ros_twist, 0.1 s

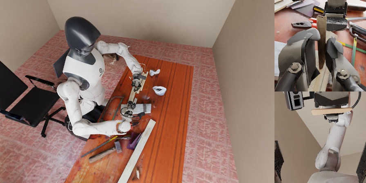R 426 -52 195, 2 99 11, -47 10 -88, 87. L 410 47 196, 26 -96 -12, -88 -29 39, 7. Camera 654 -681 1170, -19 59 -79, 95 30 0

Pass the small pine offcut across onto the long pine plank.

right_twist: {linear: {x: 0.000, y: 0.000, z: 0.000}, angular: {x: 0.00, y: 0.00, z: 0.00}}
right_gripper: {position: 0.088}
left_twist: {linear: {x: 0.037, y: -0.062, z: 0.022}, angular: {x: -0.26, y: 0.03, z: 0.09}}
left_gripper: {position: 0.000}
